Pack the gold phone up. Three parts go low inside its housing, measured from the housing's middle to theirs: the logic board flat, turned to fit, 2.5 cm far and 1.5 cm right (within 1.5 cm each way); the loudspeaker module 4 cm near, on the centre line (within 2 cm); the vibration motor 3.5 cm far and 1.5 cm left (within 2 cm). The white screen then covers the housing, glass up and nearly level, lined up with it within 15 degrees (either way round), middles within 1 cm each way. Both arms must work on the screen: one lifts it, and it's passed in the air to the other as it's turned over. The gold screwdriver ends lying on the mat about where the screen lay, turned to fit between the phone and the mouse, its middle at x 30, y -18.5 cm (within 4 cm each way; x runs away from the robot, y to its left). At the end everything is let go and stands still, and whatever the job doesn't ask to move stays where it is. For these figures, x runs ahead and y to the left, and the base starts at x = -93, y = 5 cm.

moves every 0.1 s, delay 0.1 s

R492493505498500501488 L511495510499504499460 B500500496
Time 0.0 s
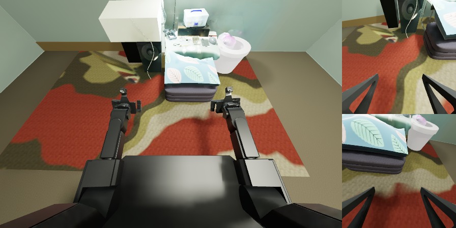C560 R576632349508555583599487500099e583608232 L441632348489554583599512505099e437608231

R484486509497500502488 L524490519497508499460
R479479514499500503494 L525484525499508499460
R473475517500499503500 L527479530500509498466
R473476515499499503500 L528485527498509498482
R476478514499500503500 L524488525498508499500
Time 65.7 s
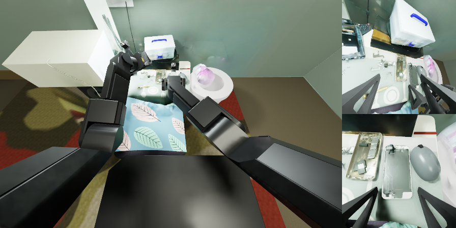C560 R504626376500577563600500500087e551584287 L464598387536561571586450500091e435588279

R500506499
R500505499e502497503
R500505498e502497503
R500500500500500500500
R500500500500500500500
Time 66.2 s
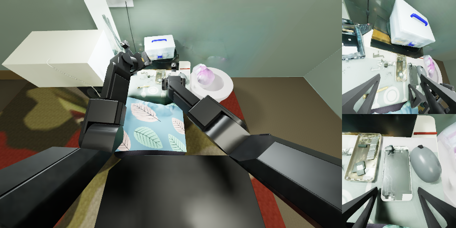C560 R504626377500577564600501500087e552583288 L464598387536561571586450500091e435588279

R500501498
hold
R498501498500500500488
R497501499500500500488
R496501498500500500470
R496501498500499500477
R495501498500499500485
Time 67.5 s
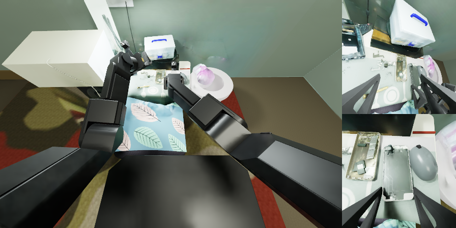C560 R505624375501579561600499499067e553582289 L464598387536561571586450500091e435588279

R495466500504499510490e515497503
R496464502505499516490e519500500
R502462504505500517490
R499465501503500519490
R498469500503500520490
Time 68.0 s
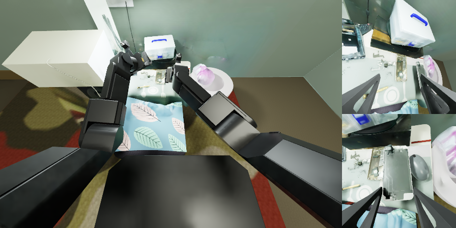C560 R505610376486577562598518499067e560582289 L464598387536561571586450500091e435588279

R500478497502501520490
R503488496501501519490 L506500500500500493507
R503491498501501519490 L512500500500500486507
R504492499501502519490 L513502499499499482500
R504492499501502519490e507511486 L517504499499500481500
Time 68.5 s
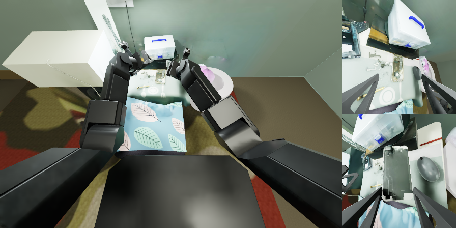C560 R504603375461567563587550501067e563587284 L466596387543555571580440499097e436588278

R504493498501502519490e507510486 L516506499499500482500
R507493499502501517490 L515507499498500482500
R505494499501502518490 L515506499498500482500
R505495498500502518490 L516506499498500482500
R502495498500501519490 L516506499498499482500
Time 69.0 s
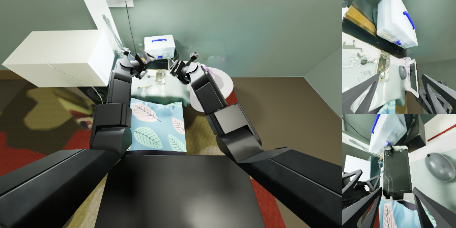C560 R504601375442551563567575501067e565591278 L474596387559539571556417498097e443592276

R502496499500502519490 L516507499498499482500
R501497498499502519490 L517505499498500481500
R498501497498501519490e497507488 L516506499498500482500
R498502497498501519490e498506490 L516506499498500482500
R502504498499501516490 L516507498498500481500
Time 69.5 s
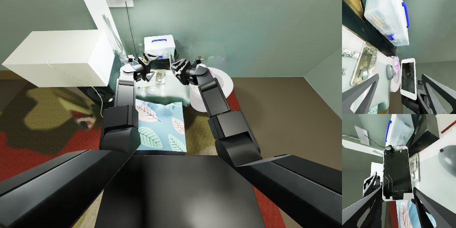C560 R504596375428527563537593502067e565595272 L481595387568518571528404498097e450594275

R506504499498502517490 L517507498498500482500e510502498
R503504499498502519490 L518508498497500482500e508501499
R499502498498501519490 L521509498498501490500
R497504497497501519490e492504493 L528508499498502495500
R498505498498502511490e499502495 L530504499498502497500
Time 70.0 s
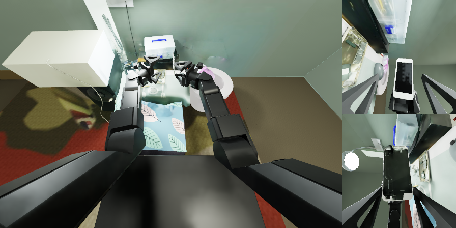C560 R505594375423503564506600503067e563597269 L487596386569501572502400499097e454595274

R498509497 L526502499
R499505496 L522500499e500499502
R500504497 L515501499e495499502
R500504497 L512504498500502502500
R500504497e508499500 L506504500
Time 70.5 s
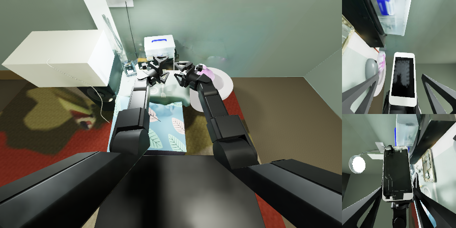C560 R505594375424499565500600501067e563597269 L497595386571498571498400499097e458594274

R500504497e510499500 L509505499
R500505497 L511505499e495499502
R500502498 L511506499e493498502
R498501497 L512507497499502502500
R499501498 L501507500
